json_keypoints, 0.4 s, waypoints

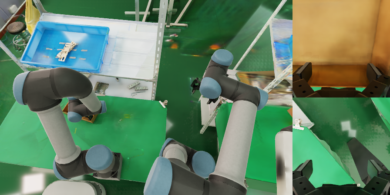R 319 -245 557, -2 -1 -100, -66 -75 3, 85. L 331 495 149, -8 2 -100, -27 -96 0, 85. Camera -158 37 1311, 51 1 -86, 6 -100 3
{"right": {"points": [321.7, -243.3, 677.1, 353.9, -205.8, 555.9, 284.4, -284.4, 558.5]}, "left": {"points": [341.2, 493.1, 268.3, 317.2, 444.8, 148.9, 345.3, 545.9, 148.5]}}

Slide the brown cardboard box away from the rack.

{"right": {"points": [321.7, -243.3, 677.0, 353.8, -205.7, 555.7, 284.3, -284.3, 558.4]}, "left": {"points": [308.5, 488.1, 269.3, 284.7, 439.6, 150.0, 312.7, 540.8, 149.5]}}
